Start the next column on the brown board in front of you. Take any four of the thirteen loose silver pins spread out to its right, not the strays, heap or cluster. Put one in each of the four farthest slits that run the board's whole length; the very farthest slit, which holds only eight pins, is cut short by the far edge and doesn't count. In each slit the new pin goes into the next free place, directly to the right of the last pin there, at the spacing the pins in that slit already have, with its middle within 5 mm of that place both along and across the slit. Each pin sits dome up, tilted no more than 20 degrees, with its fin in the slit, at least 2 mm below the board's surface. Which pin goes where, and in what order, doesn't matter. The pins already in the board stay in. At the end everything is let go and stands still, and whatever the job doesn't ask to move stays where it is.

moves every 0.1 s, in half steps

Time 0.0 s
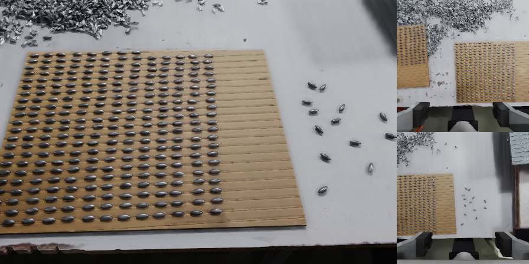C555 R551545335501600500600499501078e553461220 L435545332500600501600500502078e439461216

R501520504492498499460
R503540508484498498460
R504562517478496497467
R503566521476496499489
R502550514482496500506
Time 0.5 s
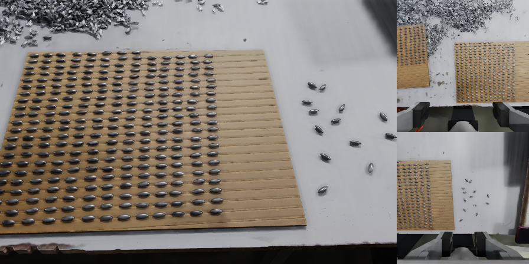C555 R551558337502599484600499504027e553456237 L435545332500600501600500502078e439461216

R504548515482496498500
R506554515480496497500
R504564515476496497500
R503566521478494497500
R504560517478494497500
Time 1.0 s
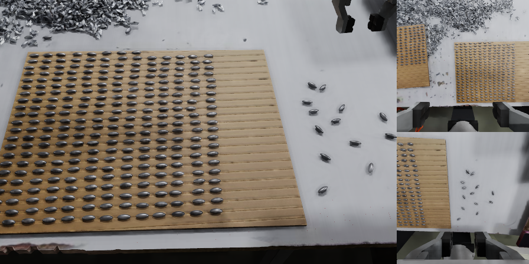C555 R552573340505594465600497508027e553455260 L435545332500600501600500502078e439461216

R504560513476496499500
R504562515476496499500
R506562517476496497500
R504560515478496497500
R502562514478496497500
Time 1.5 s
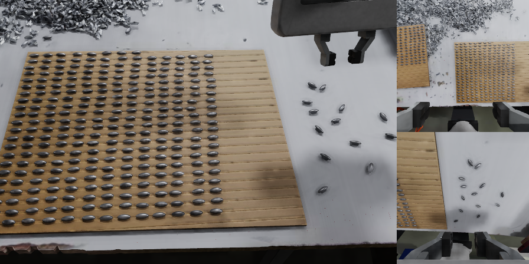C555 R553590342508584446599498512027e552461286 L435545332500600501600500502078e439461216

R502564512476494497500
R502562512476494499500
R502562512476496499500
R503554510480496497500
R503548508482496498500
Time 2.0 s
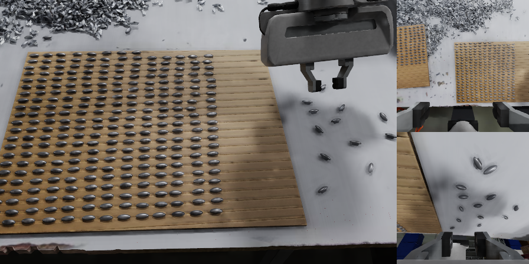C555 R554606344512571430599499517027e552474306 L435545332500600501600500502078e439461216

R501528506490498499500
R501520504492498499500
R502520502492498499500
R502528502490498499500
R501526504492498499500
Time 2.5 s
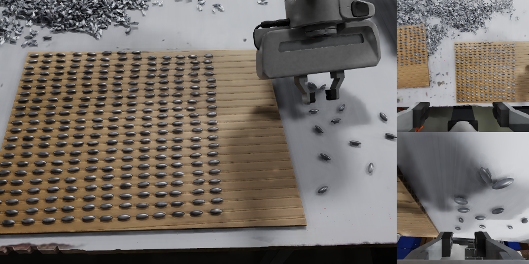C555 R554613344514565425598500518027e551481313 L435545332500600501600500502078e439461216

R502514502494498499500
R500504502
R502508502
R502512500
R502518500
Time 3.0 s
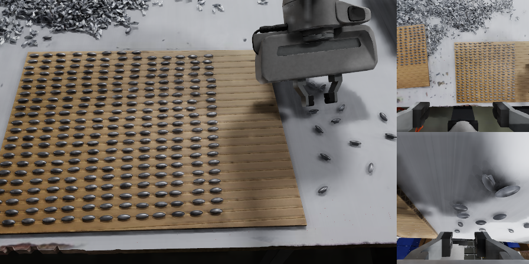C555 R554615344514563424598500518027e551483315 L435545332500600501600500502078e439461216

R502518500
R502510502
hold
hold
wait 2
R500506500
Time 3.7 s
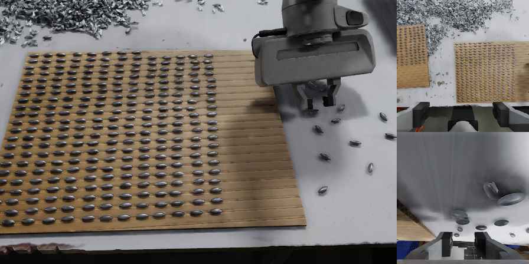C555 R554617344514563424598500519027e551485316 L435545332500600501600500502078e439461216

R498512500
R498516500
R500514500
R500510502
R500506502
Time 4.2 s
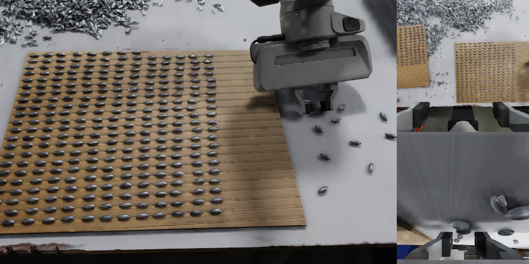C555 R554620344515563424598500519027e551486318 L435545332500600501600500502078e439461216

R500504502
hold
R500502500
R500504500
R500504500500502500495
R500502500500500500495
R500502500500500500494
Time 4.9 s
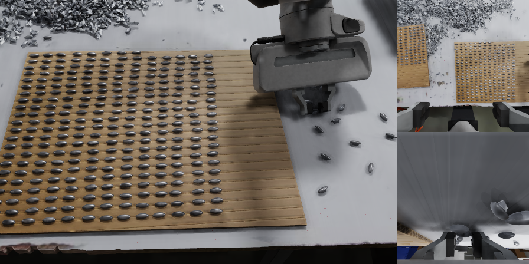C555 R554620344515563424598500519019e551487318 L435545332500600501600500502078e439461216

R500502500500500500495
R500500500500500500495
hold
R495488503502500500500
R491476507
R475466521516502502500
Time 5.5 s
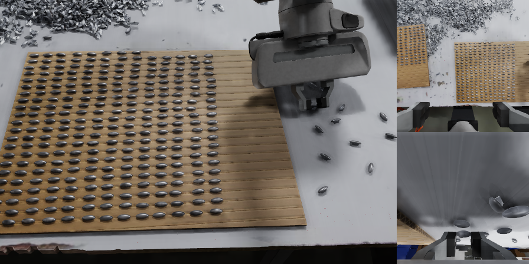C555 R553618346514565426598500518017e550485316 L435545332500600501600500502078e439461216

R462464529528504504500
R451474532534504505500
R449482531532504504500
R448492537534504505500
R450492540534504505500
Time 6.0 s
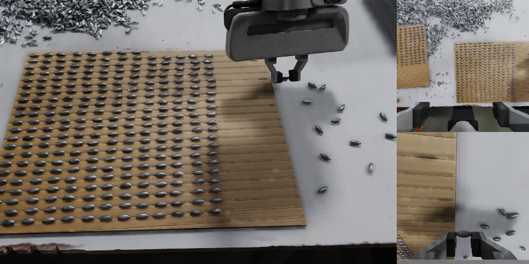C555 R540613357509585449599499515017e548477309 L435545332500600501600500502078e439461216

R450494538534504505500
R448498537534506505500
R448502537534506505500
R450502540534504505500
R452504538532504504500
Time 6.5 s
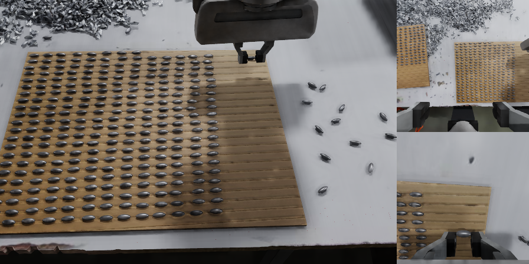C555 R526613369503597478599499510017e545475306 L435545332500600501600500502078e439461216

R461506531526504502500
R471508522520502501500
R479510519518502500500
R484510516514502502500
R486508512512500502500
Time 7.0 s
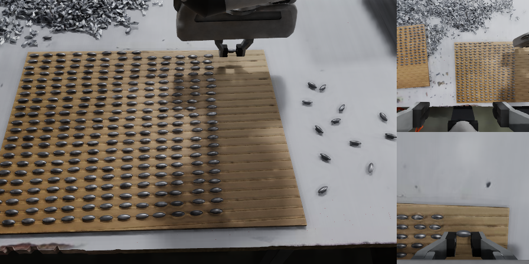C555 R518616374501600494600500508017e541476307 L435545332500600501600500502078e439461216

R488506513510500501500
R490504511508502499500
R495504503
R497504504
R497508506
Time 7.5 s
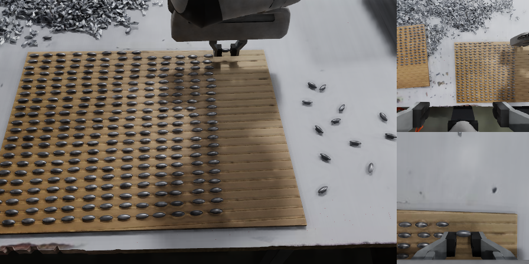C555 R516617376500600499600500507017e539477308 L435545332500600501600500502078e439461216

R497512508502500500500
R495510505
hold
R500496502
R502496502
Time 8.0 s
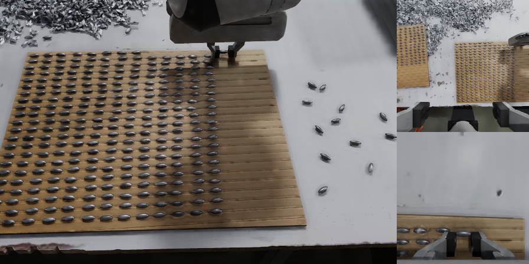C555 R516619377500600500600500507017e539479310 L435545332500600501600500502078e439461216

hold
hold
hold
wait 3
R498506500
R494510499
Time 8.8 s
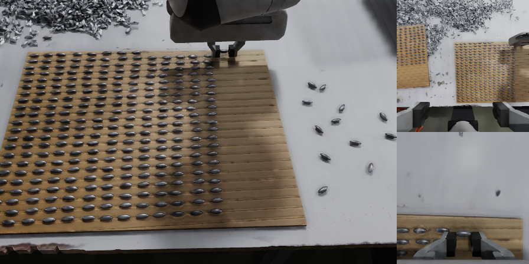C555 R516619377500600499600500507017e539479309 L435545332500600501600500502078e439461216

R494514499
R496512501
R500508502
R502506502
R500506502
R499506504
R500506502
R500506502
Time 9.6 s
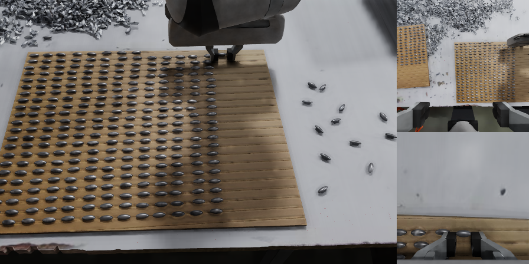C555 R515621377500600499600500507017e538480310 L435545332500600501600500502078e439461216

R500506502
hold
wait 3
R500502500500500500506
R500500500500500500506
hold
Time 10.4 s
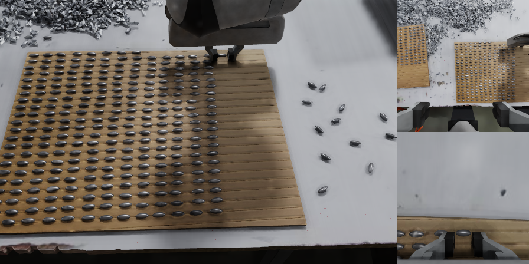C555 R515621377500600500600500507021e538480310 L435545332500600501600500502078e439461216

hold
R498488500
R498476500
R514464490488502500500
R530458476476506501500
R547466468467508502506
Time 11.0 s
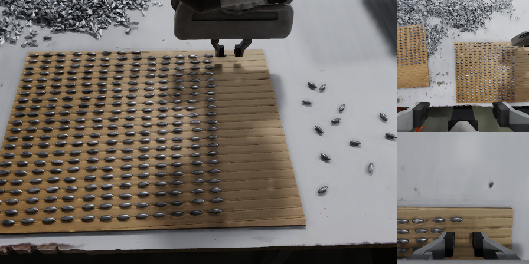C555 R519616374500599488600500504023e542477308 L435545332500600501600500502078e439461216

R551474465467508504506
R550482460465506503500
R552482463465506503500
R552484463463508503500
R552490463465508503500
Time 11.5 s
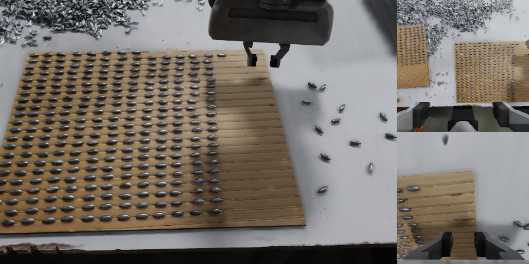C555 R533613363497590457600502496026e549476308 L435545332500600501600500502078e439461216

R552496463465508503500
R552496463466508501500
R547498466467508502500
R542500471471506502500
R529500480479504503500
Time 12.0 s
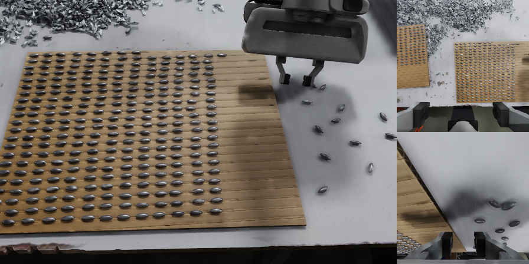C555 R546614354492574434599500489026e554481313 L435545332500600501600500502078e439461216

R522502485481504504500
R516502486484504502500
R516504488486502502500
R513502492492502503500
R511496493492502501500
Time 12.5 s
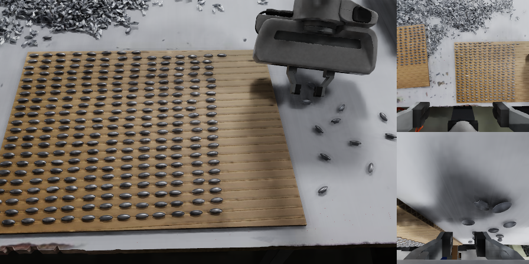C555 R551617351490566425599500486026e556486317 L435545332500600501600500502078e439461216

R506494497
R502500498
R503502496
R503506494498500502500
R503506494
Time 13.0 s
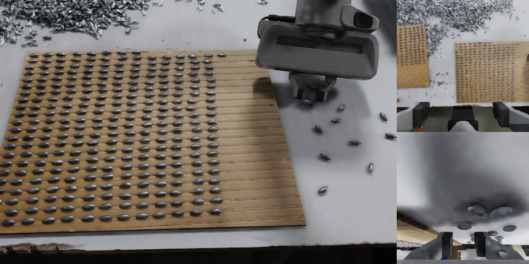C555 R552619349489564424599500486026e557488318 L435545332500600501600500502078e439461216

hold
R502494502
R502490502
R500492500
R500492498
R500492498
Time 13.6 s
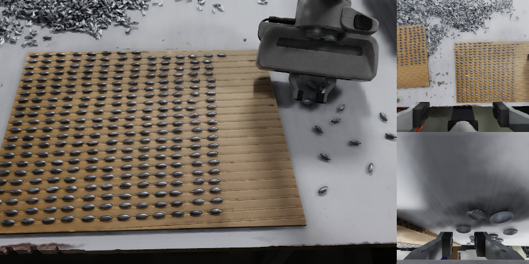C555 R552619350489564424599500486026e557488319 L435545332500600501600500502078e439461216

R500492500
R500494500
hold
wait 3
R500506500498502500500
R500510500
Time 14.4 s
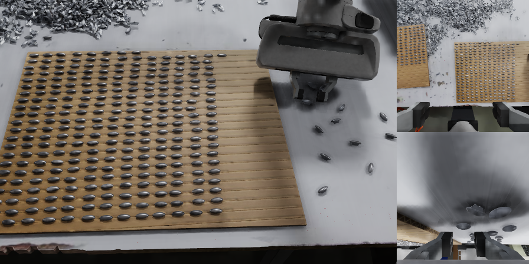C555 R552619349488563424599500485026e557488319 L435545332500600501600500502078e439461216

R500512500
R500508502
R500506502
R500506502
R500506502
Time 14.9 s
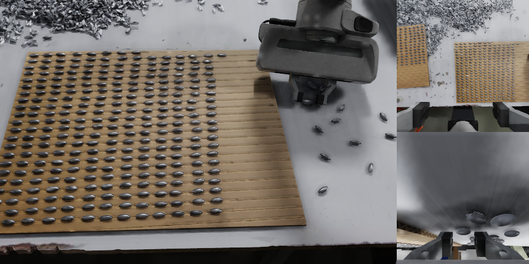C555 R552620349488563423599500485026e557489319 L435545332500600501600500502078e439461216

R500504502
R500504502500500498495
R500504502500500498495
R500502502500500500494
R500502500500500500495
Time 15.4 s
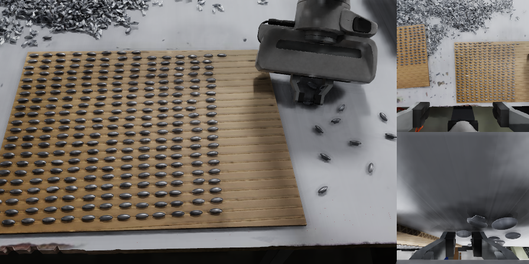C555 R552620350488563423599500485018e557489320 L435545332500600501600500502078e439461216

R500500500500500500495
hold
R494486503502500500500
R489472507506500499500
R469464518522496499500
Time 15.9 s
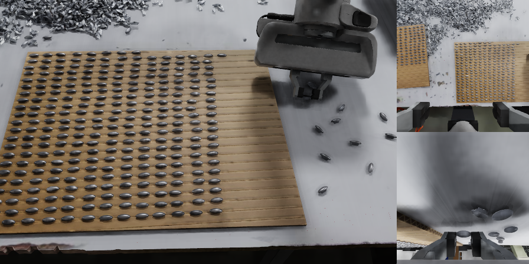C555 R550617352489567426599500485017e556487318 L435545332500600501600500502078e439461216

R452466524534492499500
R440478522539490497500
R444486523537492497500
R448494527536492499500
R448496529536492499500
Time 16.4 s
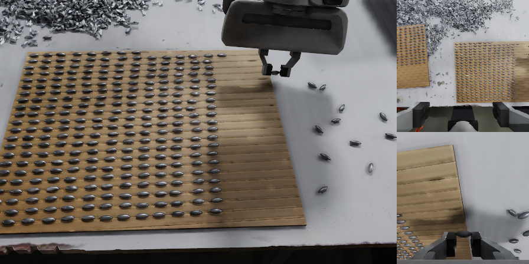C555 R535613360495588453600503495017e550476309 L435545332500600501600500502078e439461216

R444500529537492497500
R444502529537492497500
R448506527536492499500
R456506526533494498500
R472506516522496499500
